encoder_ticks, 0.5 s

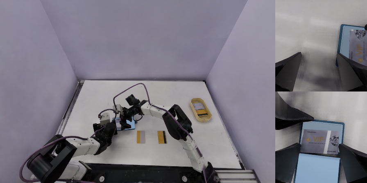R joints 43 136 102 -22 -43 -43, 332 141 26, -16 78 -60, 98 19 -1, 85. L joints -33 80 17 21 -42 -26, 287 240 24, 83 26 -50, 26 -96 -7, 83. Camera -121 20 857, 66 1 -75, 0 -100 -1
2540,3593,3207,1803,1561,1554,85,1672,2961,2242,2290,1572,1747,83

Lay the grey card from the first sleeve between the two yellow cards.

2505,3551,3147,1801,1531,1512,81,1673,2964,2249,2271,1570,1752,84
